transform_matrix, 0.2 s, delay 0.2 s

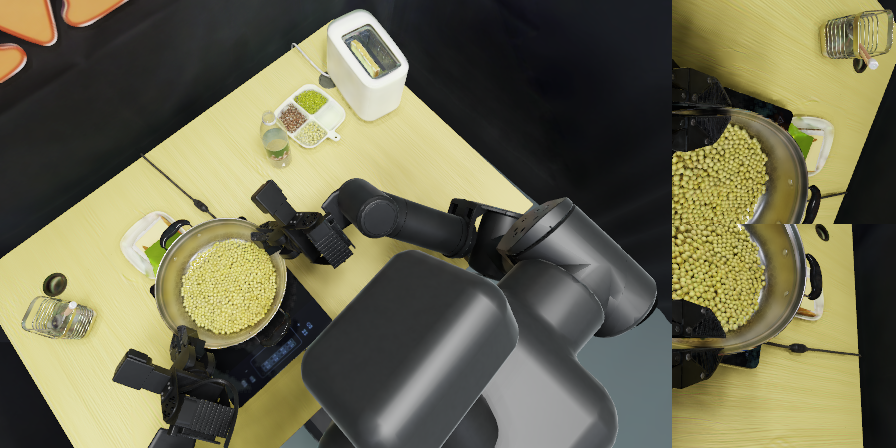R 409 0 135, 58 31 -75, 24 -95 -21, 10. L 345 254 138, 67 -1 -74, 24 -94 23, 10. Camera 122 33 984, 22 -19 -96, -66 -75 0
right matrix: 0.775 0.238 0.585 0.409 0.058 -0.949 0.310 0.000 0.629 -0.207 -0.749 0.135; gripper: 0.010
left matrix: 0.704 0.237 0.669 0.345 0.327 -0.945 -0.009 0.254 0.630 0.225 -0.743 0.138; gripper: 0.010

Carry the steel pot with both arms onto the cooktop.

right matrix: 0.775 0.242 0.584 0.412 0.058 -0.947 0.316 0.012 0.629 -0.211 -0.748 0.127; gripper: 0.000
left matrix: 0.706 0.250 0.663 0.345 0.326 -0.945 0.008 0.265 0.628 0.211 -0.749 0.126; gripper: 0.000
